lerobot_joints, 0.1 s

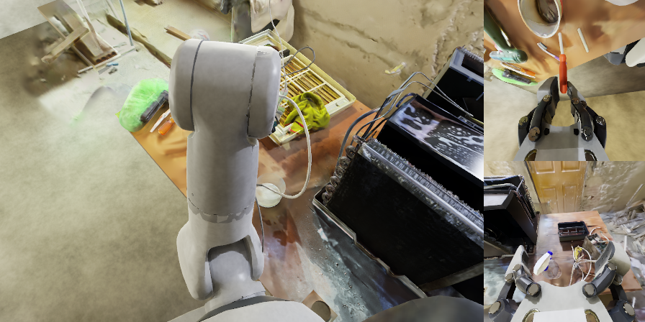R joints -57 -30 107 -122 -17 11 78, 457 -349 401, 93 26 -27, 26 -96 -1, 126. L joints 101 72 -31 -114 -16 -43 -25, 117 584 192, -20 15 -97, -25 -96 -9, 14. Camera -22 79 865, 20 52 -83, 93 -36 0
{"right_j1.pos": -57.0, "right_j2.pos": -29.7, "right_j3.pos": 106.9, "right_j4.pos": -121.7, "right_j5.pos": -17.3, "right_j6.pos": 10.5, "right_j7.pos": 78.0, "right_grip.pos": 100, "left_j1.pos": 101.3, "left_j2.pos": 71.9, "left_j3.pos": -30.7, "left_j4.pos": -114.1, "left_j5.pos": -15.9, "left_j6.pos": -42.6, "left_j7.pos": -24.6, "left_grip.pos": 11}

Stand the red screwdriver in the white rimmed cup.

{"right_j1.pos": -57.0, "right_j2.pos": -29.7, "right_j3.pos": 106.9, "right_j4.pos": -121.7, "right_j5.pos": -17.3, "right_j6.pos": 10.5, "right_j7.pos": 78.0, "right_grip.pos": 100, "left_j1.pos": 106.5, "left_j2.pos": 71.2, "left_j3.pos": -37.7, "left_j4.pos": -110.3, "left_j5.pos": -16.8, "left_j6.pos": -42.3, "left_j7.pos": -31.6, "left_grip.pos": 0}
